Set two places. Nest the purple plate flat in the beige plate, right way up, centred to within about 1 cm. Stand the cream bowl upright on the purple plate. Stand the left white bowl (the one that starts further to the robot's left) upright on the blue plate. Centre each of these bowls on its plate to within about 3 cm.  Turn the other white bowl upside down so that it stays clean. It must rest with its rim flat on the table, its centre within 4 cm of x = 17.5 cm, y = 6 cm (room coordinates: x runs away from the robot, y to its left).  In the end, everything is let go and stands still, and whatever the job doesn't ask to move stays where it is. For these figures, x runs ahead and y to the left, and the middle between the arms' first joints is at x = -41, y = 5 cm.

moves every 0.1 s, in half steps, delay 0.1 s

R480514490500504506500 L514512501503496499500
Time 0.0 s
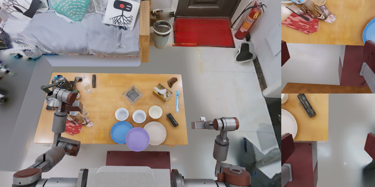C564 R592798329501597525600500500084e608784256 L377795353497600499600503502084e371772292

R463524484501512513500 L532524502506492496500
R436544471500518522490 L553542501507486494491
R418556462500522528490 L567554504509482493491
R407564458501522530489 L578560504512480492488
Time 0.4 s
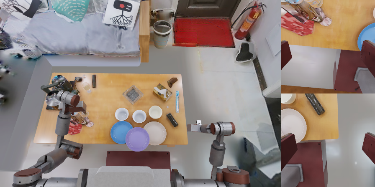C564 R582805324491596526599511491077e600787246 L384801354499600504599500511078e375775288

R406566455500524532492 L582564504513478490491
R405566452500524532490 L585568503513480490489
R405568452500524532492e434490376 L585568503514478492491
R405568452498526532490e436480377 L585566503514478492489
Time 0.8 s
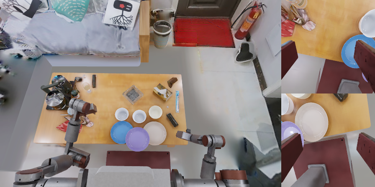C564 R561818315474592530591534476064e584789221 L400815356504599514596492526063e386781277

R407568453498524532492 L585566503513478490492e530522445
R405568452500524532490 L582568504513478490489e517518451
R407568453500526532492 L578568504512480492491
R406570455498524532490 L575572506512480492490
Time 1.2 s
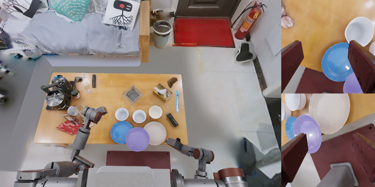C564 R543830306461585536577552463052e572784199 L415827358506597524590484540051e392785267

R407572458498524532492 L576574508512482492493e510510468
R407574468500522528491 L567578509509484493492e493506484
R409578475499520525494e482482474 L557582513508486495494
R417580492498518521494e499502502 L543578517506490496495
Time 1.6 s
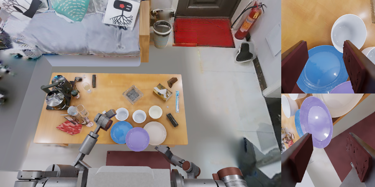C564 R520847297448573544554568451039e560774184 L431845361508594534582475551038e396787261

R429582507499514514500 L534572517503494497500e489498517
R450564517499506508500 L518554514e473496526
R468544522 L506538513
R490522520 L504518506
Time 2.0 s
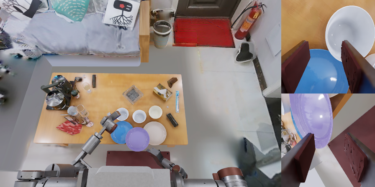C564 R506861296444569547544572447034e559775186 L437858364507593536580473554035e395787263

R501508509e512508509 L504504500
R504502506e512504502 L504498500
R505502504 L504498500
R505502504 L505498498
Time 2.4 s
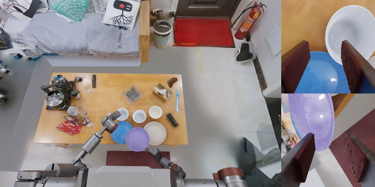C564 R504864298444568547544573447034e560777189 L437860365507593536580473554035e395787264

R505502504 L503500497
R503502503
hold
hold
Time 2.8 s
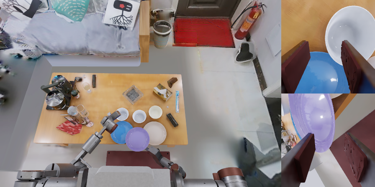C564 R504864299444568547544573447034e560777190 L437860365507593536580473554035e395786264

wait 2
R495516509 L504518506
R486532518 L506534511
R481538527501502503500 L506546517
R477540532e512524546 L507550520e485488539
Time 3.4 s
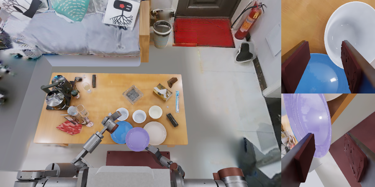C564 R504868301445568548544573447034e560779193 L438865366507593536580473554035e395786266

R477536527e513522544 L505542519e480488540
R480530524 L500536517
R483520517500500500490 L501528513500500500489
R486514514500500500490 L500522511500500500489
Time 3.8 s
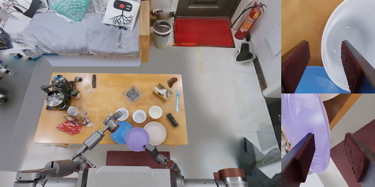C564 R499875306444568548543573447034e561783201 L438873369507593536580473554035e394784272

R493506508500500500471 L502508507500500500471e486494518
R499500504500500500474e513506505 L501498503500500500474e480496514
R500498500500500500492e514504501 L497498501502500501492
hold
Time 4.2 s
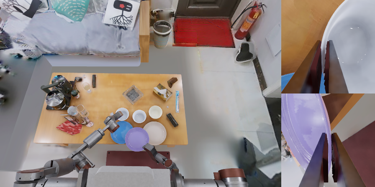C564 R497877307444568548543573447003e561784203 L439876370507593536579472554003e393783275

hold
hold
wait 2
R503482499 L499478502
R506466496 L499454502
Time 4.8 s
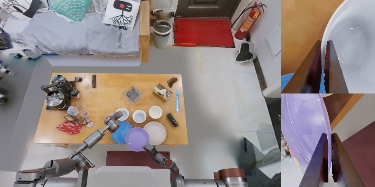C564 R497876307444568548543573447003e562784203 L439875371507593537579472554003e392783275

R531464503499498497498 L501438486
R554466515 L502432468
R579480528500500496498 L501460432498500499498e468520451
R592494534498500495498 L502486400e465524431
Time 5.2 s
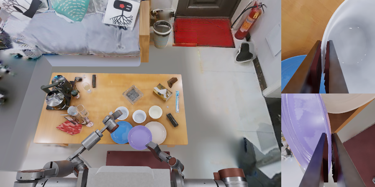C564 R505869310445569547544572446003e565783201 L440862366508592537579471554003e389785269

R597498538498500495498 L499502382496502500498
R596496539498500495498 L501502380
R584506537 L500514390
R573516533499500497498 L500526399497500501498
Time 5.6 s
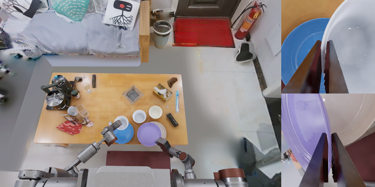C564 R522869316447571546546570445003e573786205 L440861346508593535579472554003e383790255

R544524524 L500536438
R519528516 L502542473
R506518507 L500524494
R501504503 L499506497
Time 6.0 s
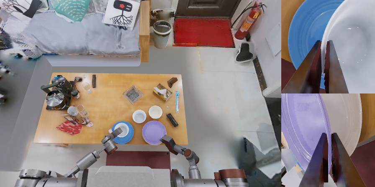C564 R533873321448572546547569444003e579788210 L441868332508593535580473554003e382791244

hold
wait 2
R504516501 L501514503
R507530503 L502528505498500499498
R506528502 L501528503
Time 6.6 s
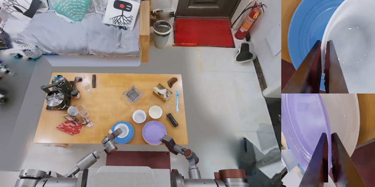C564 R533875321448572546546569445003e579788211 L440870332508594534580473554003e382791243

R501522503 L501522503
R499510502498500499514 L499512502501500498522
R499500504498500499506 L501502503501500498522
R499496504500500500504 L500500500500500500510
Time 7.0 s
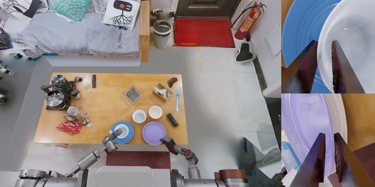C564 R534880322448572545547568444009e579788214 L440875332508594534580473554014e382791245

R499496504
R497498501
R500500500
hold
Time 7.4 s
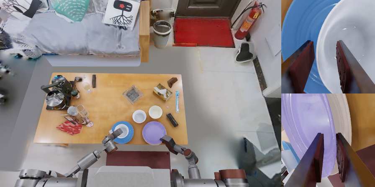C564 R534879322448573545547568444013e579788214 L440875333509594534579473554024e382791244

hold
R508486490 L498486493
R516472481 L498472489
R519466473 L496462483
R522464472 L496454483
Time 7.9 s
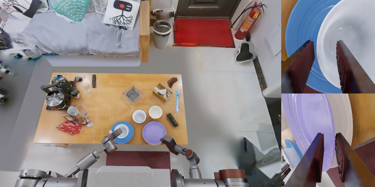C564 R534876321448572545547569444013e580788211 L440872332509594534579473555024e382791243

R519458479501500498506 L509458499502506501506
R512452485500500500506 L521464517506510502506
R506430500500498496515 L539476539509516504500
R502412516499498491513 L551486556511520504500
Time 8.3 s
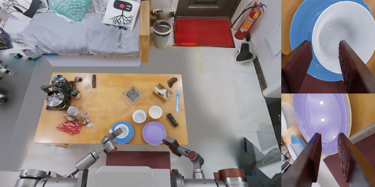C564 R538864317448572545547569444023e582786206 L443863332509593536582473550030e381791244

R497438563496496477506 L558486565512522502500
R494472603492496465500 L561484569514524503500
R490484625492494458500 L561484569514524503500
R488492626492494458500 L562484567512524502500
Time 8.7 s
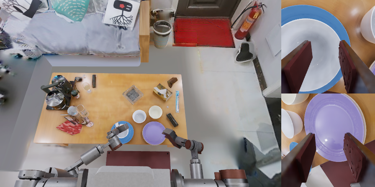C564 R538855331462583540560555442033e577789219 L455860346513590542590471532030e386789256

R488494626494494461500 L561486569511524504500
R488492626494494461500 L561486569513524505500
R489500618494496461500 L552498559512520502500
R489506612495496464500 L541512548508516501500
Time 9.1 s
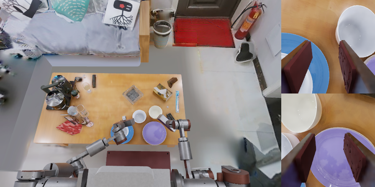C564 R536855357488593534575531442033e567787250 L467858359519586547595472514030e392786269

R491520572496496477500 L525520529504508501500
R496528539499498491500 L511522515e519496505
R499522513 L505514504
R499506504
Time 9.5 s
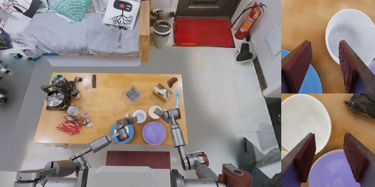C564 R535860369500595531580519443033e561782268 L472862365521585548596472508030e396783274

hold
hold
hold
R502516507 L505516508
R505534515 L509532516
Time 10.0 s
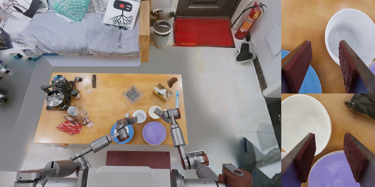C564 R535861370500595531580519443033e561781269 L472863365521585548596472508030e397783274

R506544517 L511540521
R504550519 L513544527
R502544518 L512538524
R501536515 L511528521
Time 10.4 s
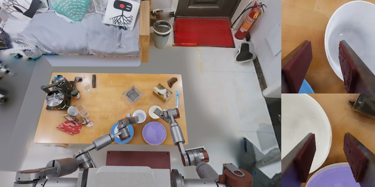C564 R535870373500595531580518443033e562779274 L474872369520585548596473508030e403780278

R502528511500500500491 L509522516503500499494
R501522509500500500491 L508516514503500499494
R500508504500500500472 L503508508500502500473e503488520
R499498502500500500474 L501498503500502500475e493494517
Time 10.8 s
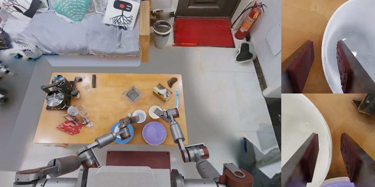C564 R536876375500595531580518443016e562777278 L476877372521585549596472507016e407778282

R500498500500500500492e509500504 L497498501500500500493
R500500500500500500495e509500504
R502500501500500500495
R500500500500500500495
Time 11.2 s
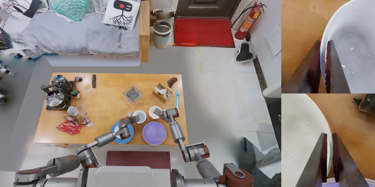C564 R535876375500595531580518443005e563777278 L476877372521585548596472507004e406777283

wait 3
R500480500 L501476498
R502458501 L501452496498498499496
R499440491 L499450491490490487496
R498430482 L499454487482484476496
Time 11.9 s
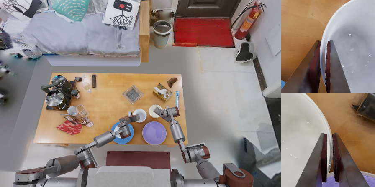C564 R535869375500595531580519443005e563778276 L476870372522585547595470509004e403778282

R495454447 L499462487476478469496
R494478416 L499468485473474464496
R491498391 L501472486473474464496
R490500389 L501478487471474463496e461502502
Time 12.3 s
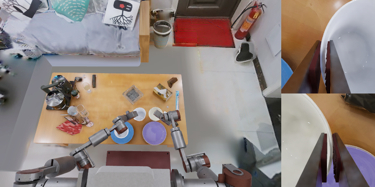C564 R534861363500595532580519443005e564784262 L476862369535586537582453531004e396780280

R488504386e520526398 L501480487471474463496e461502502
R490504387e524520400 L498482489473474464496
R492516398 L502486490478478468496
R492528409 L501490492480482473496
